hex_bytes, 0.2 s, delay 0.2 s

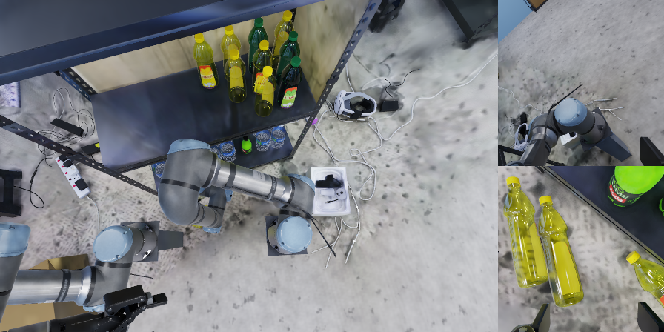R -250 1389 212, -9 100 1, 54 4 84, 81. L -164 539 -149, 77 64 7, -29 45 -84, 87. Camera 1677, 0 97 26, 100 0 0

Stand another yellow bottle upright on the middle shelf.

8837FF98D8B37B275E14A800800800800800800010
